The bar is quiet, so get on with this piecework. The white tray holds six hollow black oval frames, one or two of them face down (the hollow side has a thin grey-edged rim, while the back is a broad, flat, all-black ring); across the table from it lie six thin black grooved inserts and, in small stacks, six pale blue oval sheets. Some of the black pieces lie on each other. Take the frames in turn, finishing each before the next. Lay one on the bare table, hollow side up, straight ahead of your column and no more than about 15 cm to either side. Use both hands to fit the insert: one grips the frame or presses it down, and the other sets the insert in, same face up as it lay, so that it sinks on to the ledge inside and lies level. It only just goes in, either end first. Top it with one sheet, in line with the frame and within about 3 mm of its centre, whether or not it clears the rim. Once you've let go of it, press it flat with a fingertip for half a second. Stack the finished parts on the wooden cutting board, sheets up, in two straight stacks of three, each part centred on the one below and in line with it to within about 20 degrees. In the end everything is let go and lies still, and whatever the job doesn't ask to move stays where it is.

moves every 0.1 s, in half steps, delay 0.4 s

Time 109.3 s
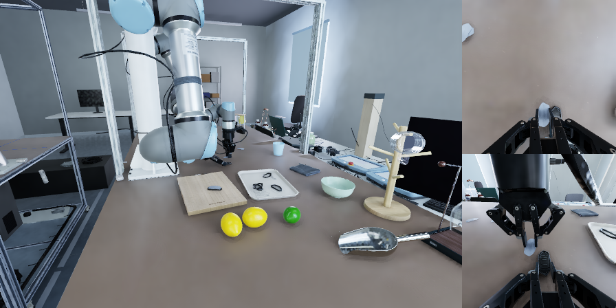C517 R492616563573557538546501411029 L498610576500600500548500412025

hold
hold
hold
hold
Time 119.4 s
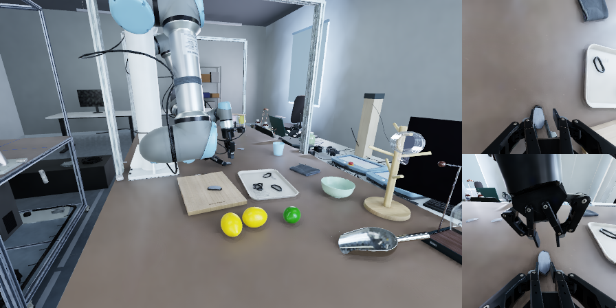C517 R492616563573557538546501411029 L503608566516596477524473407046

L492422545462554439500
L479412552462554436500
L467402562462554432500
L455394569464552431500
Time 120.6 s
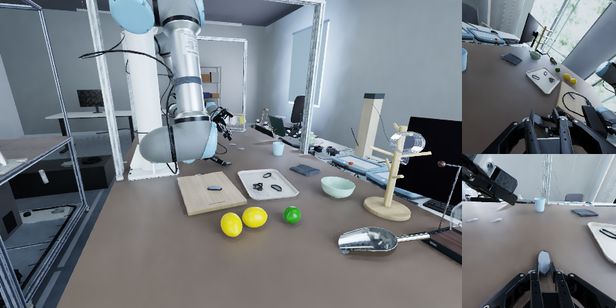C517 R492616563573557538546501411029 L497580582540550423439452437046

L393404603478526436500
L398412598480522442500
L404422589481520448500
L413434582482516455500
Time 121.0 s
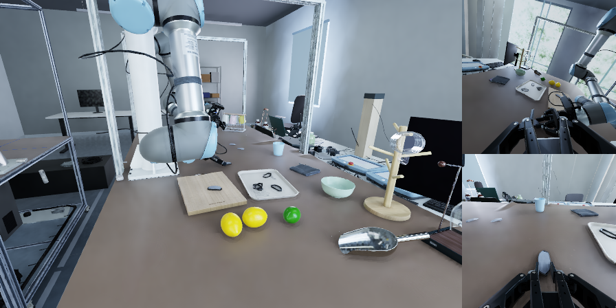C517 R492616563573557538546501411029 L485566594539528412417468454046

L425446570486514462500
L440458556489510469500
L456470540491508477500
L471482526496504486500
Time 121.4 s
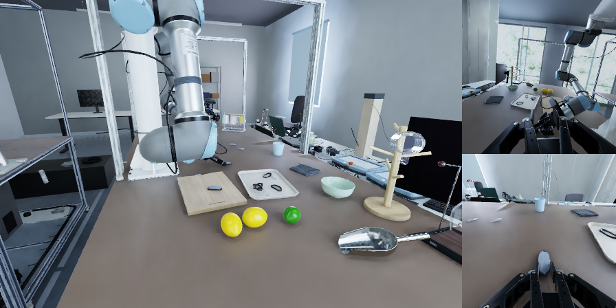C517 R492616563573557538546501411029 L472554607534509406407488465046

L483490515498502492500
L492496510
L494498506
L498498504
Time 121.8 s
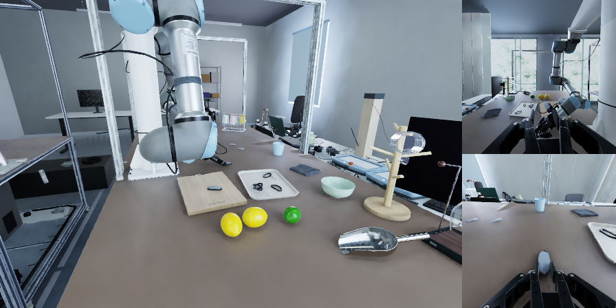C517 R492616563573557538546501411029 L465549613530501405405498470046

hold
hold
R500498500
R500494500
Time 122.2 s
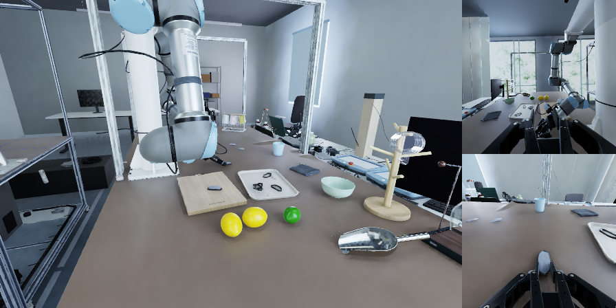C517 R492616563573557538546501411029 L464548614530500405405500470046

R500484496
R499472494
R499462491
R498456489
R498452489
R496452489
R496450489
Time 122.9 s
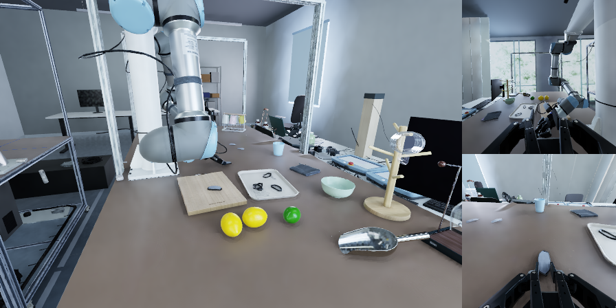C517 R492614563573557537546500411029 L464548614530500405405500470046

R496452489
R497452490
R498452489
R498452489
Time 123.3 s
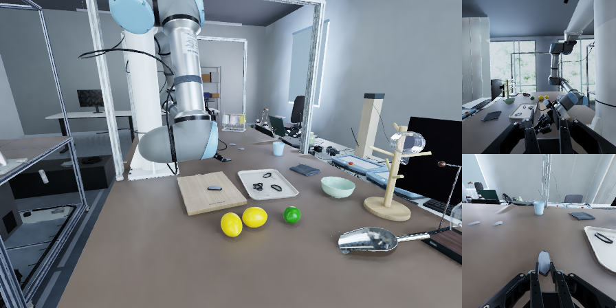C517 R492608562573558537546500411029 L464548614530500405405500470046

R497452488
R497450488
R496450489
R496450489
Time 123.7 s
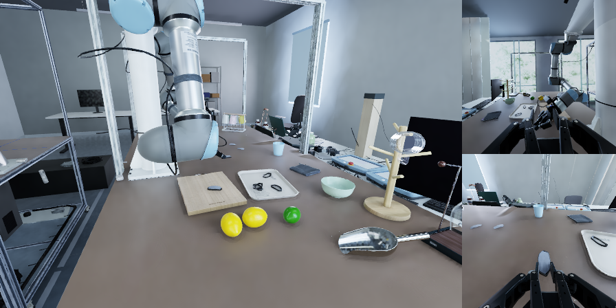C517 R491603560573558537546500411029 L464548614530500405405500470046

R497452490
R498464492
R497476495
R498486497
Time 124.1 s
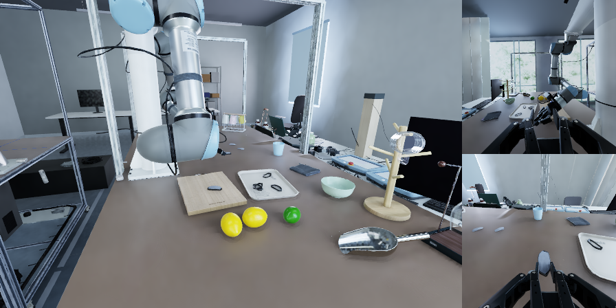C517 R491597559573558537546500411029 L464548614530500405405500470046

R499492498
R500496500
R498496501
hold
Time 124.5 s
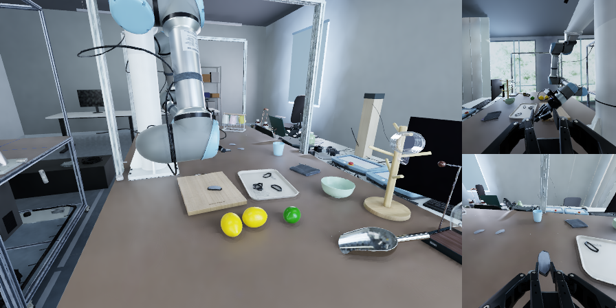C517 R491593558573558537546500411029 L464548614530500405405500470046

R497502495
R493510483499504503490
R486524462499508505490
R480536435497514507490
R471550408496520509490
R465558381496524509490
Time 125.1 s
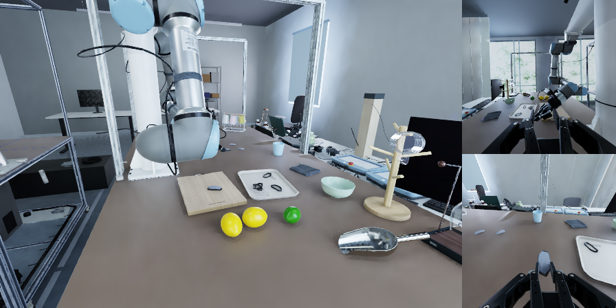C517 R491592558573557538546500411029 L464548614530500405405500470046

R462562357494528510490
R460562338496532509490
R461556321495534508490
R464548310496536505490
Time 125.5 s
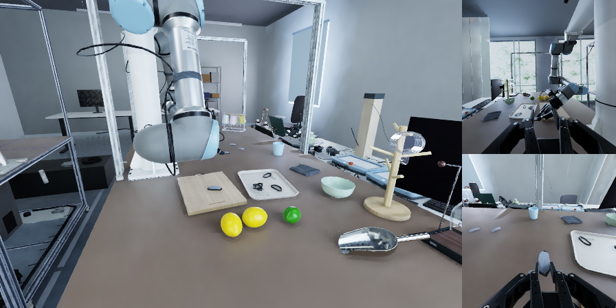C517 R488597549573560532540501408029 L464548614530500405405500470046

R468538305497536499490
R474526304498536497490
R482516309499534494490
R488504319499532491490
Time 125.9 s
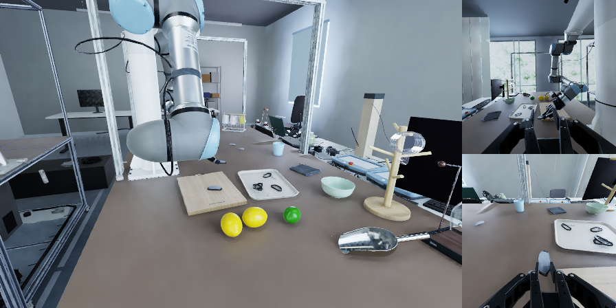C517 R484604532574563523529500404029 L464548614530500405405500470046

R493494332501528490490
R497488350503524489490
R502484373503520489490
R503482398503514489490
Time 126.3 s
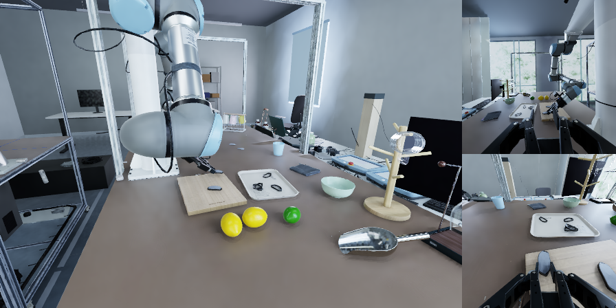C517 R480607509577563511514499401029 L464548614530500405405500470046

R503486426502510492490
R503490454501506495490
R503494473
R501498486
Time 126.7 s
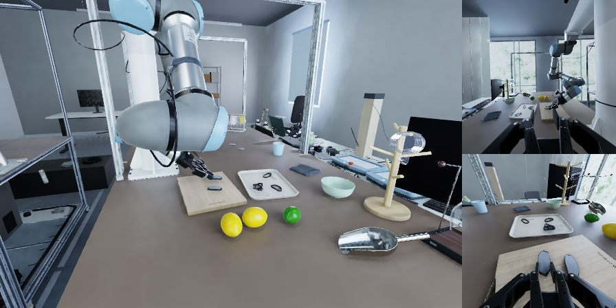C517 R480606489580559502503500400029 L464548614530500405405500470046

R500500493
hold
hold
hold
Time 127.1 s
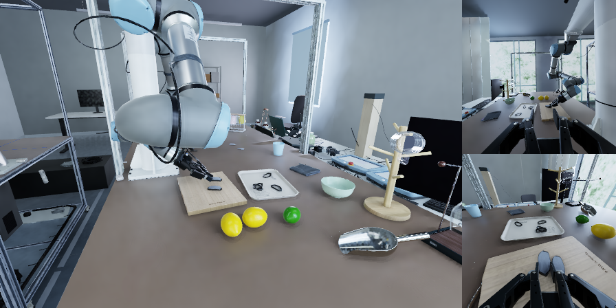C517 R480605484582558501500500400029 L464548614530500405405500470046

hold
R502502487
R502504476500502500490
R502504464
R501506458
R501506455501504502490
R500506453
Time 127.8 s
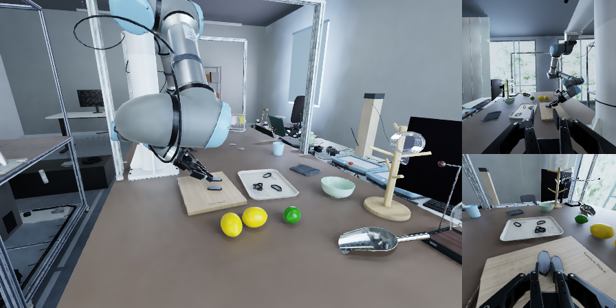C517 R480605482582557500500500400029 L464548614530500405405500470046

R501504462
R501510474
R500516484
R499518491
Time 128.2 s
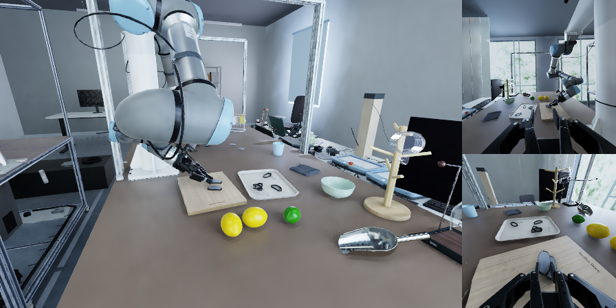C517 R480606477582557499499500400029 L464548614530500405405500470046

R500520496
R499516498
R500514500
R498508501
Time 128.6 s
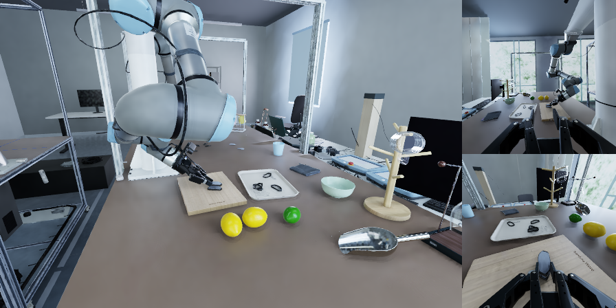C517 R480607474582558499498501400028 L464548614530500405405500470046

R500506500
R500504500500502500514
R501502502500502500514
R501502502500502500514
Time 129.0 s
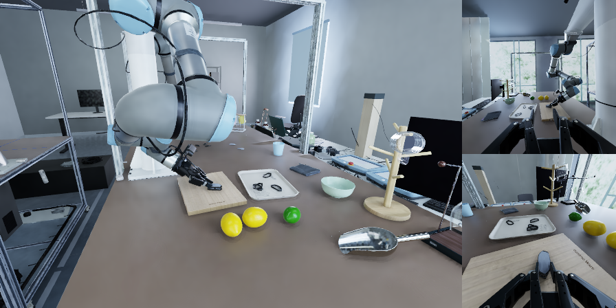C517 R480609474582558499498501400028 L464548614530500405405500470046

R501500502500500500514
R500490500500500500508
R500482500
R503470501500500512500
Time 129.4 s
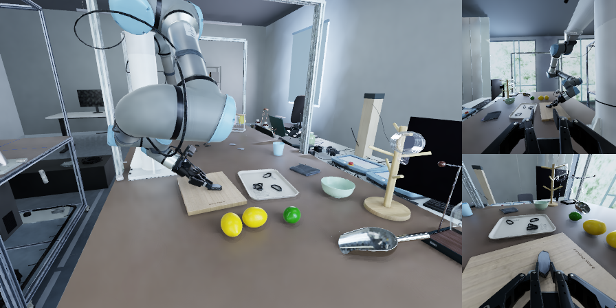C517 R480609474582558499498501400034 L464548614530500405405500470046

R504464502501500525500
R505466504499500531500
R508462505502500538500
R509460507500498544500
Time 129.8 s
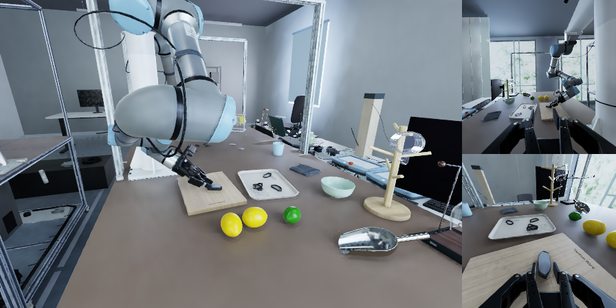C517 R480608474581558498497501400042 L464548614530500405405500470046

R508462505501498541500
R507460508502498543500
R507458508501498546500
R506462506501498541500
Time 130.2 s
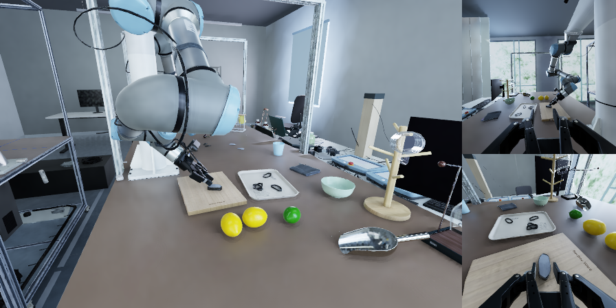C517 R481604474573569498497500400042 L464548614530500405405500470046

R507460508502498543500
R507458508501498546500
R506462506503498540500
R507458508502498543500
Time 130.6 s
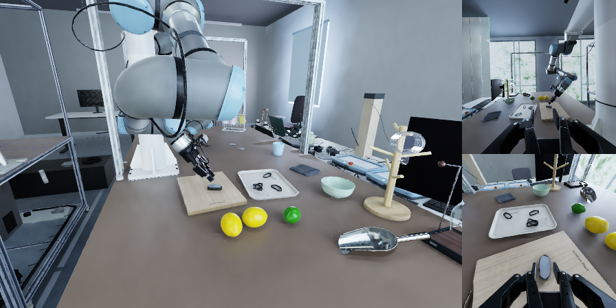C517 R482600475561579498497500400042 L464548614530500405405500470046

R507456508501498546500
R504460507501498541500
R504458507503500545500
R505456509504500546500
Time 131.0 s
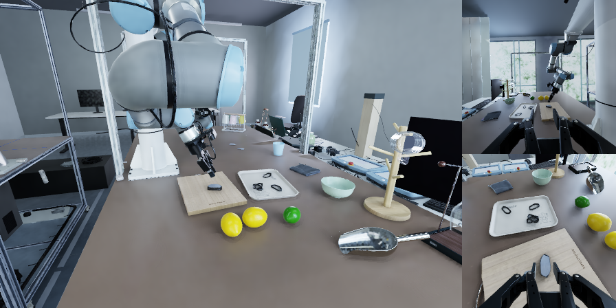C517 R483596475546589499497500400042 L464548614530500405405500470046

R505460509504500542500
R505458509503498545500
R505456509501498546500
R505460509501498541500
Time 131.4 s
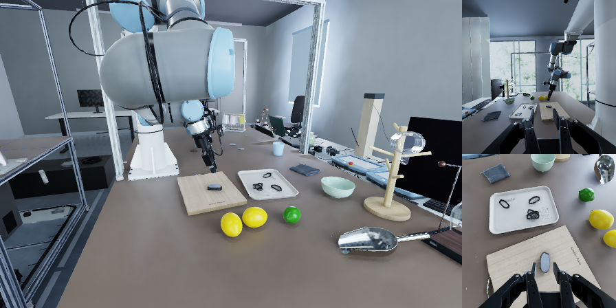C517 R484591476527596499497500400042 L464548614530500405405500470046

R505470504501500530500
R502480503502500520500
R501488502502500511500
R500494500
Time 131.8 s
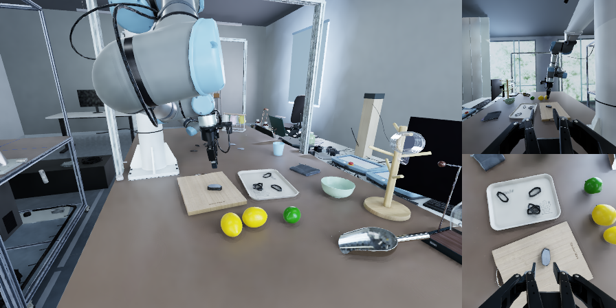C517 R485586477508600500498500400042 L464548614530500405405500470046

hold
hold
hold
hold
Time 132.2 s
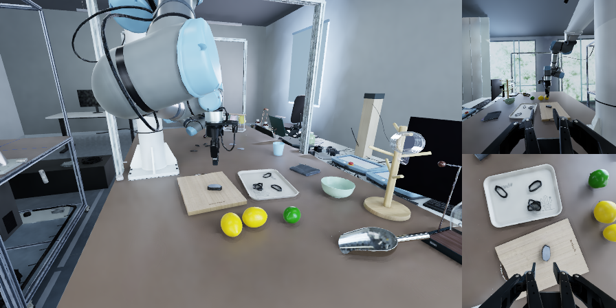C517 R485584477501600500497500400042 L464548614530500405405500470046

hold
R504506502499498498500
R518520510499492498500
R539542526499484498500
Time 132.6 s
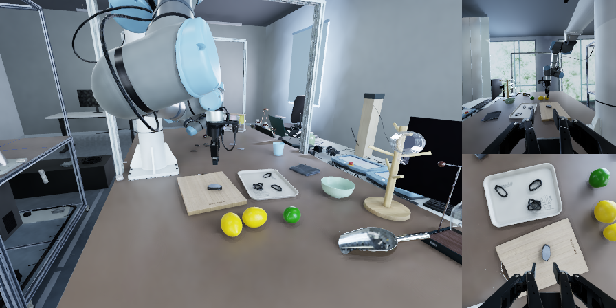C517 R485584477500600501498501400042 L464548614530500405405500470046

R565568543499474498500
R593588563497464499500
R622602584497456499500
R647608603498448501500
R670604618498444501500
R688594633500440500500
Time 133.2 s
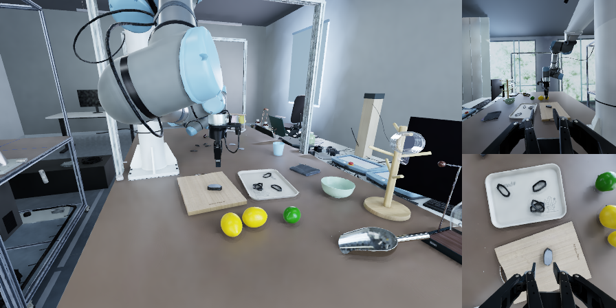C517 R489588480500600500504500400042 L464548614530500405405500470046

R699576640500438500500
R706556643500438500500
R702534641501440502500
R691514631503444501500
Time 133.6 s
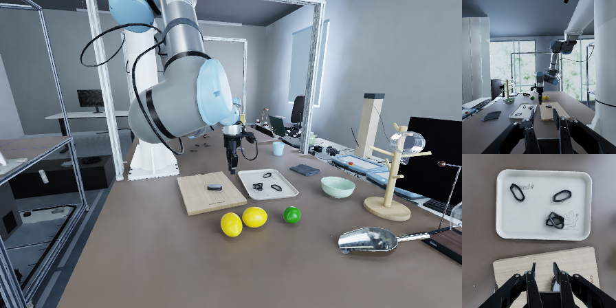C517 R508603493500600499527499404042 L464548614530500405405500470046

R672500617503452501500
R643490596503460501500
R606488572502470499500
R570490547502482499500
